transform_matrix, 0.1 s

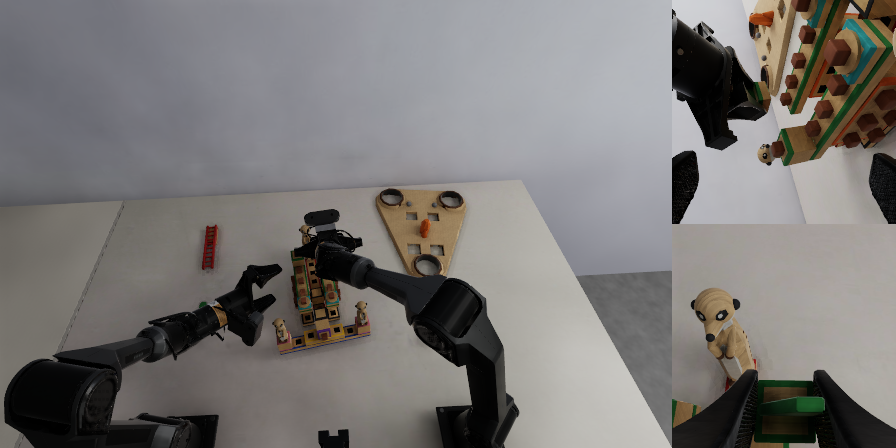R 428 -7 144, 70 10 -70, 14 -99 0, 30. L 294 120 168, 62 -70 -36, -23 27 -93, 99. Camera -96 -35 887, 62 0 -79, -3 -100 -3
right matrix: 0.696 0.136 0.705 0.428 0.097 -0.991 0.096 -0.007 0.711 0.001 -0.703 0.144; gripper: 0.030
left matrix: -0.750 -0.227 0.621 0.294 -0.661 0.274 -0.698 0.120 -0.011 -0.935 -0.356 0.168; gripper: 0.099

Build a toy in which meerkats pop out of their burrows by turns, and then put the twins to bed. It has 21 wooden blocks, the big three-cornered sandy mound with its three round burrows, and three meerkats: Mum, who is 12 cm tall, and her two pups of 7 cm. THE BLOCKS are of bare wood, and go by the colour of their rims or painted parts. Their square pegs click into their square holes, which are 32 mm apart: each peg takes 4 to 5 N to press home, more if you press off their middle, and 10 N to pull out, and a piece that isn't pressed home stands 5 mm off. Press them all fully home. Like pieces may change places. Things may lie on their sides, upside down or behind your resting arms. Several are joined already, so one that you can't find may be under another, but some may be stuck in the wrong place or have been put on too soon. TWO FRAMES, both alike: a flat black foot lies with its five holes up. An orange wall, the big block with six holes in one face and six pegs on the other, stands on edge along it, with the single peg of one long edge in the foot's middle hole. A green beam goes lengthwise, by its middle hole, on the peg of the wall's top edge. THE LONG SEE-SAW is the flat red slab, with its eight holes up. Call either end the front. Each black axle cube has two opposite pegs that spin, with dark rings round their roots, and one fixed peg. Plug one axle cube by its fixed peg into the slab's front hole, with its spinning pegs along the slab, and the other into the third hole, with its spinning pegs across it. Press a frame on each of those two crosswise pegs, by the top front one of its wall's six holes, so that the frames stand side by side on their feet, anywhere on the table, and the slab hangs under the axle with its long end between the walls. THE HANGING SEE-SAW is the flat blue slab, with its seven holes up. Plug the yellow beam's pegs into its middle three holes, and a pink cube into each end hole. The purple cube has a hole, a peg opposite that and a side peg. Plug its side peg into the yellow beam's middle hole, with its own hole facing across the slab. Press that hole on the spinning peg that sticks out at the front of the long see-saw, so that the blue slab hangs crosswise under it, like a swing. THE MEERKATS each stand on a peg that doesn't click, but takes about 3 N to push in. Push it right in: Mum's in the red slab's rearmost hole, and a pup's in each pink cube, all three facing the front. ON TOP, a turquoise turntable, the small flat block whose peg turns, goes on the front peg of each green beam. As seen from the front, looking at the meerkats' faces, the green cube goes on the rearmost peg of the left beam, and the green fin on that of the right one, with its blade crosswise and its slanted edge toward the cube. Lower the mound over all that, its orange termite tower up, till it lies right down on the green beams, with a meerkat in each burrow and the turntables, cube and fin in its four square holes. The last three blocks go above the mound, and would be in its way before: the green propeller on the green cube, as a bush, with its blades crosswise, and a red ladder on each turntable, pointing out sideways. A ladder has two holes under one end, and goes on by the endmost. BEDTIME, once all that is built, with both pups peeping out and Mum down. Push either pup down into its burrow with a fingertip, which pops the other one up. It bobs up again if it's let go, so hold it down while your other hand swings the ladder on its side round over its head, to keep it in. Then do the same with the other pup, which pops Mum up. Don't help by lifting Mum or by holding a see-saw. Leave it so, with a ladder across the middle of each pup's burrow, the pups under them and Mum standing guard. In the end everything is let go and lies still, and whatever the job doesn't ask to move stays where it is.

right matrix: 0.694 0.151 0.704 0.421 0.107 -0.988 0.107 0.001 0.712 0.000 -0.702 0.138; gripper: 0.000
left matrix: -0.750 -0.227 0.621 0.294 -0.661 0.274 -0.698 0.119 -0.011 -0.934 -0.356 0.168
